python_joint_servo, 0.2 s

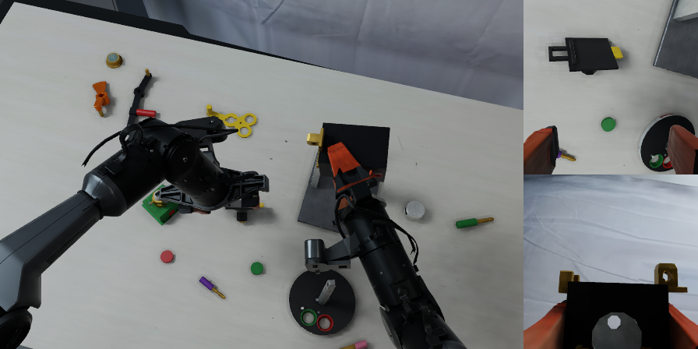R joints 27 94 -40 -9 -51 -95, 392 -58 276, 82 57 4, -14 14 98, 58. L joints -18 103 -81 -15 60 -32, 343 90 158, 14 -27 -95, 22 -93 29, 75. Camera 68 -32 895, 41 10 -91, 25 -97 0
right.servo_j([0.475, 1.632, -0.697, -0.166, -0.893, -1.656])
right.gripper.move(0.058)
left.servo_j([-0.310, 1.790, -1.408, -0.260, 1.055, -0.562])
left.gripper.move(0.075)

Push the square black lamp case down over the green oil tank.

right.servo_j([0.514, 1.642, -0.598, -0.163, -1.028, -1.819])
right.gripper.move(0.016)
left.servo_j([-0.295, 1.775, -1.423, -0.332, 1.052, -0.702])
left.gripper.move(0.076)
